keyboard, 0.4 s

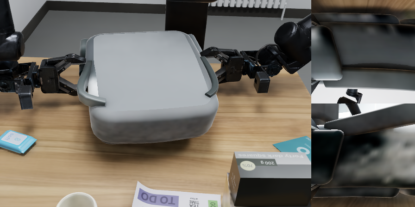R -183 513 819, 99 3 16, -2 100 -4, 77. L 141 517 870, -99 2 -16, -3 -100 3, 78. Camera 609, 1 60 80, 100 -2 0

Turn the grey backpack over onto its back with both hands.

R> d25 r40 k14 e2 l2 x40 L> d27 r39 s14 k14 e2 l2 x39
